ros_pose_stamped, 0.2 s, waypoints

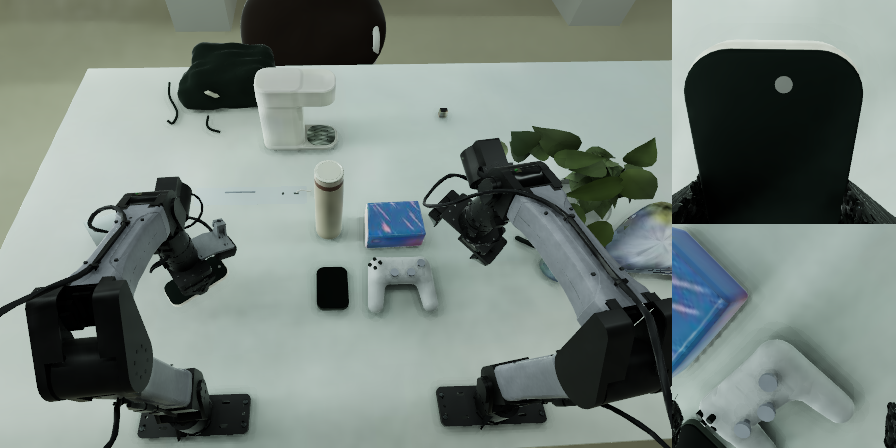R 284 -230 159, 24 5 -97, -70 -69 -20, 93. L 245 299 79, 0 0 -100, -81 -59 0, 59. Camera -118 35 826, 55 -3 -83, -4 -100 2
right_pose: {position: {x: 0.2839, y: -0.2303, z: 0.1589}, orientation: {x: -0.914, y: 0.388, z: -0.099, w: 0.069}}
right_gripper: {position: 0.0935}
left_pose: {position: {x: 0.2452, y: 0.2988, z: 0.0794}, orientation: {x: -0.892, y: 0.453, z: 0.003, w: 0.001}}
left_gripper: {position: 0.0587}

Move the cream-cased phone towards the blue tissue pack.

right_pose: {position: {x: 0.2830, y: -0.2302, z: 0.1580}, orientation: {x: -0.914, y: 0.389, z: -0.098, w: 0.069}}
right_gripper: {position: 0.0937}
left_pose: {position: {x: 0.2390, y: 0.2357, z: 0.0751}, orientation: {x: -0.911, y: 0.412, z: -0.010, w: 0.006}}
left_gripper: {position: 0.0189}
